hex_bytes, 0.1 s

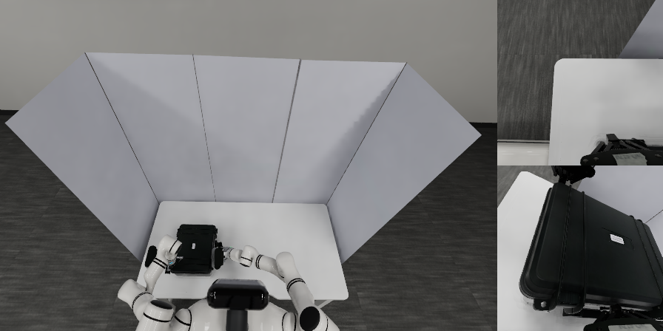R -152 1310 477, -55 74 38, -4 -48 88, 0. L -386 1294 370, -27 96 -1, -4 0 100, 0. Camera 1413, 2 76 65, 100 -3 0

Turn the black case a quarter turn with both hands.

81F7FE816800800800FFF8267FB809800800800FFF
